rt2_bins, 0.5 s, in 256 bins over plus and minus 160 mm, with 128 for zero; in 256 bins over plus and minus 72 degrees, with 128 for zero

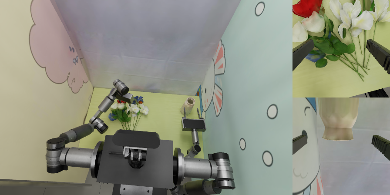R 452 -346 200, 98 3 -17, -4 100 -3, 92. L 466 163 176, 3 -7 -100, -29 -95 6, 76. Camera -89 -34 1335, 48 3 -88, 8 -100 1

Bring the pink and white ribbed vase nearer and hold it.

0 130 129 128 130 128 127 0 128 125 126 128 129 127 47
